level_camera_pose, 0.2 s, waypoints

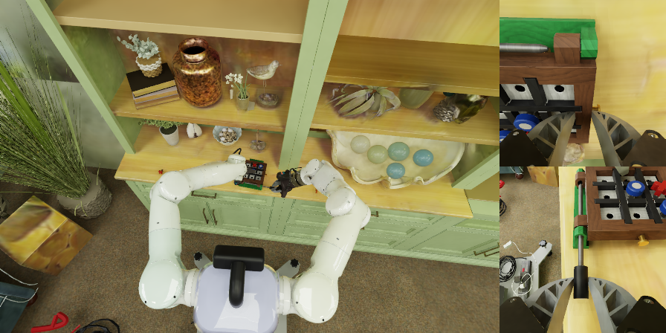R 128 1186 631, -63 77 14, 22 0 98, 13. L -28 1175 729, 11 87 49, -98 0 21, 16. Camera 1222, 1 84 54, 100 -1 0
R532797408437577514522500598013 L493794432511587549402500521016

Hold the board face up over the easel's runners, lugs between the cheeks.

R531797408437577513522501598000 L493794432511587548402501521000
